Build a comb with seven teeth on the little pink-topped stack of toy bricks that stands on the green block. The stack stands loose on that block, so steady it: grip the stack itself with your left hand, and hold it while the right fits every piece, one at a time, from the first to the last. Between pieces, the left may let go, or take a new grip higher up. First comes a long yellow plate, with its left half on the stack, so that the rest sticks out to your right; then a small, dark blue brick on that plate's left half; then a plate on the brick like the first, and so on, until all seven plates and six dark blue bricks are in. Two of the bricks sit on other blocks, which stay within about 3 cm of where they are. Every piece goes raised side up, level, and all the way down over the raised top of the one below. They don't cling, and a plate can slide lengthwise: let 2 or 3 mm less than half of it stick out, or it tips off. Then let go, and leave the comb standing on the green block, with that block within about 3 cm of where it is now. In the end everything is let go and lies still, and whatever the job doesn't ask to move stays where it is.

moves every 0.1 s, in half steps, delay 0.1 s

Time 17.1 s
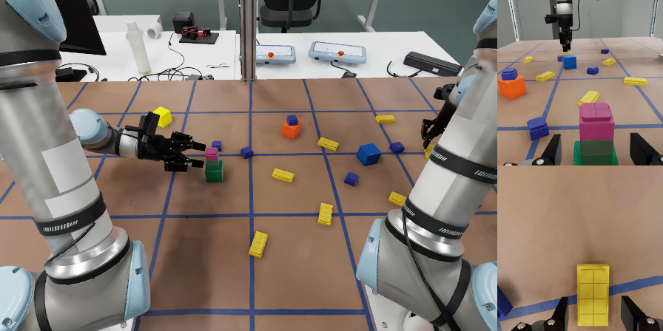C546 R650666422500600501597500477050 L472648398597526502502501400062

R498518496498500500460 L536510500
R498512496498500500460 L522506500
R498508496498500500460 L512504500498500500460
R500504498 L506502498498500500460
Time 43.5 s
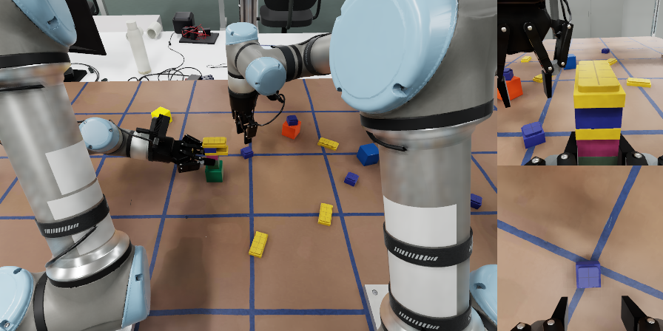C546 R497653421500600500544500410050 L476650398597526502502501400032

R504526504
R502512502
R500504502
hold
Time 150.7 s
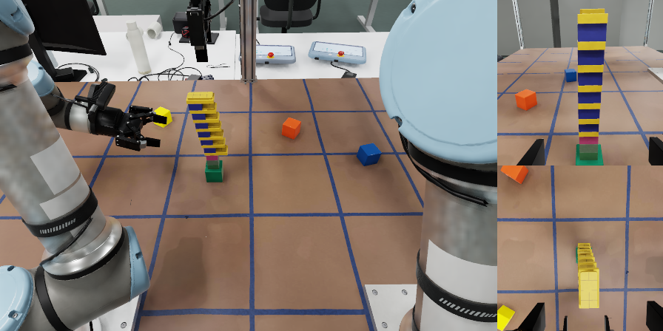C546 R477573398500600500501500400088 L447625397597526502502500400089

hold
hold
hold
hold
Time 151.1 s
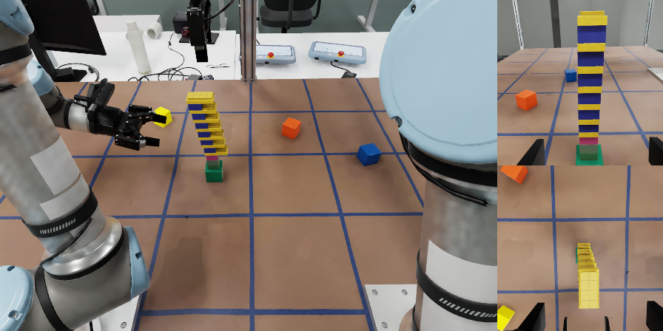C546 R477573398500600500501500400088 L447624397597526502502500400089

hold
hold
hold
hold
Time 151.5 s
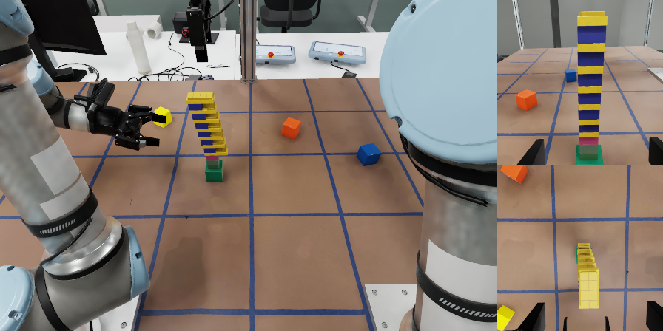C546 R477573398500600500501500400088 L447624397597526502502500400089

hold
hold
hold
hold
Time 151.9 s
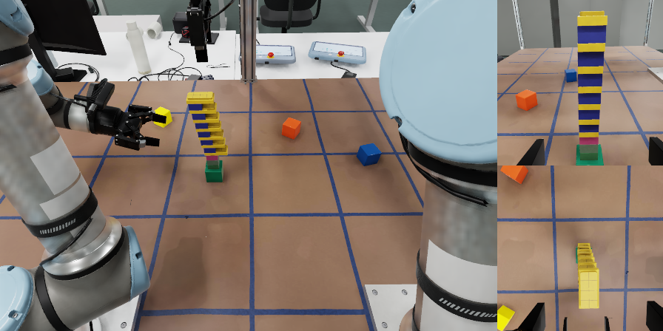C546 R477573398500600500501500400088 L447624397596526502502500400089

hold
hold
hold
hold
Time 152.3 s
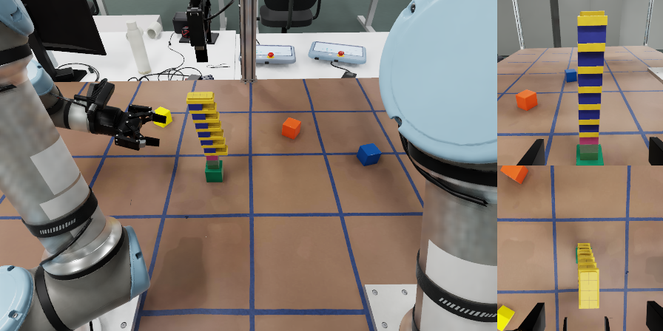C546 R477573398500600500501500400088 L447624397596526502502500400089

done
